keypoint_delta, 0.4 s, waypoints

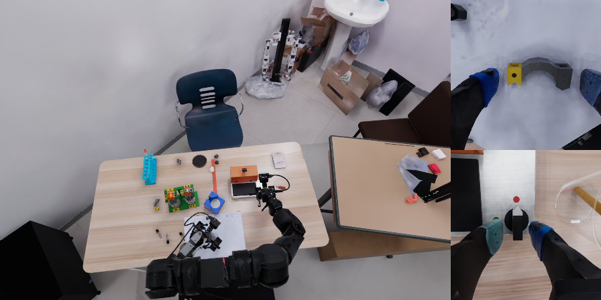R 177 1201 434, 7 91 42, 99 -11 7, 25. L -102 1237 220, 17 97 20, 77 0 -64, 75. Camera 1251, -2 87 50, 100 2 0

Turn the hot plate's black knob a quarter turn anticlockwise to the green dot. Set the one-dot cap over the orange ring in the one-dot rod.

R500500500522498502479502499 L500500500469500528532500475
